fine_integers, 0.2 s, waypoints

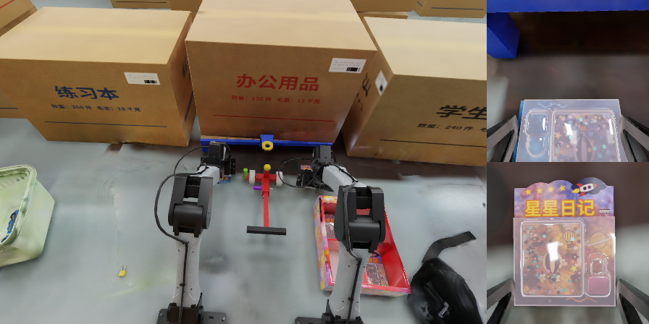R 513 -211 17, 41 -6 -91, -15 -99 0, 98. L 591 184 17, 70 2 -71, 2 -100 -1, 97. Camera -57 55 863, 62 2 -79, 5 -100 1
51281,-21064,1735,30346,-2237,6604,9763,59059,18369,1738,-28918,-287,-11923,9702

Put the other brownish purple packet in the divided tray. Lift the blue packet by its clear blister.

51309,-21064,1733,30341,-2238,6641,9770,58956,18277,1618,-29001,-170,-11820,9773
